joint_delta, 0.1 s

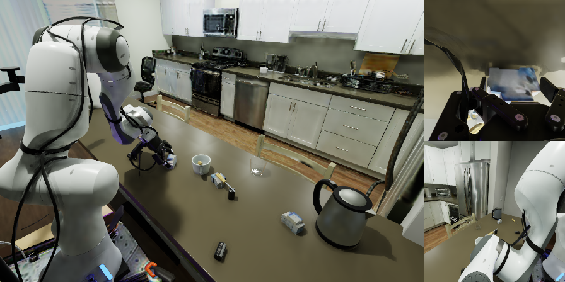R joints 40 23 1 -129 -58 133 141, 456 247 16, 38 -48 -79, 79 62 0, 88. Camera -17 -497 628, 62 61 -49, 71 -71 2

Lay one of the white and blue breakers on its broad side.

R500489501491499500497460
